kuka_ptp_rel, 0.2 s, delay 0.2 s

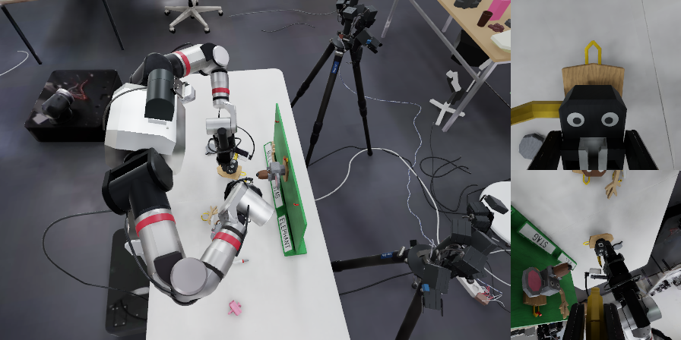R joints -40 -84 31 -131 73 -55 -112, 254 -121 342, -6 65 -76, -91 28 31, 16. L joints -72 59 -96 -120 46 60 19, 211 174 116, 1 0 -100, -36 -93 0, 56. Camera 231 -695 1285, 7 57 -82, 99 -13 0

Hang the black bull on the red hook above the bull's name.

R: GRIP(0.0)
L: PTP_REL {A1 0.70, A2 -0.73, A3 1.36, A4 -0.31, A5 -0.98, A6 -1.02, A7 -1.26}
L: GRIP(15.2)
